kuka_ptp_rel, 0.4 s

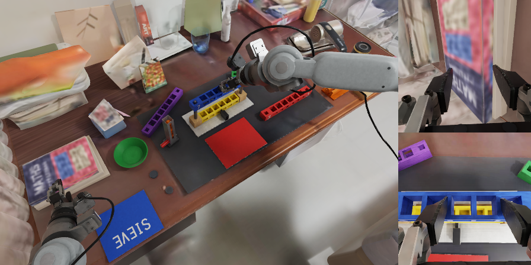R joints -134 -69 99 72 146 -30 46, 735 -39 134, 59 8 -81, 14 -99 0, 62. L joints 37 -16 -6 -85 14 5 33, 643 565 79, 84 10 -54, -54 -4 -84, 46. Camera 231 308 814, 47 -22 -86, -44 -90 -1

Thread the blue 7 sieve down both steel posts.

R: PTP_REL {A1 -1.96, A2 -0.06, A3 -1.23, A4 0.45, A5 -1.73, A6 2.35, A7 -1.37}
R: GRIP(20.7)
L: GRIP(45.7)
